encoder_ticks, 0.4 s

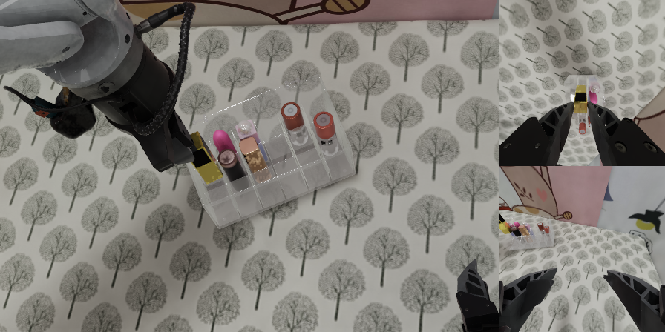R joints -117 -78 123 -135 -2 50 48, 363 -304 132, 79 20 -58, 27 -96 2, 79. L joints -31 -83 53 -80 73 -44 24, 473 20 139, 6 -13 -99, 89 45 -1, 20. Camera 170 -217 713, 42 26 -87, 14 -97 -21
717,1159,3450,514,2020,2618,2589,79,1693,1109,2655,1136,2875,1542,2321,20

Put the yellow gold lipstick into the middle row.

717,1159,3450,514,2020,2618,2589,79,1691,1101,2662,1139,2865,1536,2313,0
